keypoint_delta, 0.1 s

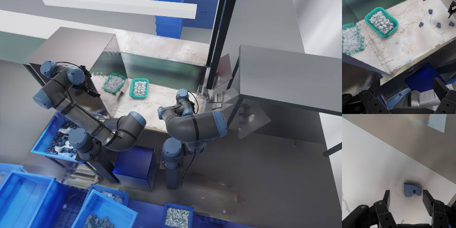R 75 1202 772, 0 100 0, 22 0 -98, 56. L -461 835 734, 33 89 32, 71 -1 -70, 87. Camera 1250, 0 83 56, 100 0 0

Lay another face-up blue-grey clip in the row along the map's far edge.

R497502480497500501502501502 L500500500504500497497500503
